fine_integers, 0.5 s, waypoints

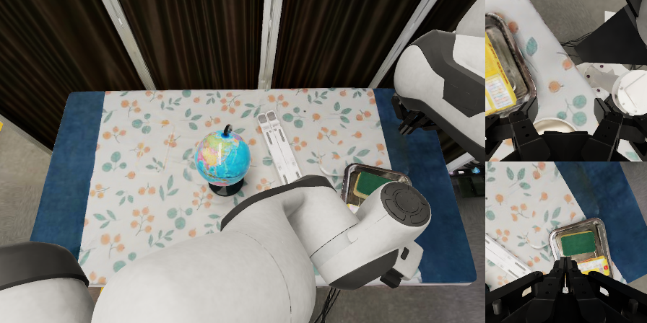R 513 -379 271, 0 0 -100, -52 -86 0, 1. L 260 -261 111, -11 -3 -99, -81 58 7, 69. Camera 173 -35 845, 41 1 -91, 0 -100 -1
51254,-37877,27113,30230,-8436,-43,138,26000,-26064,11086,13851,-27006,-366,6882

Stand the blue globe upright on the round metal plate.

51259,-37883,27117,30220,-8453,-50,20,32722,-10394,17943,8089,-28011,-671,3845
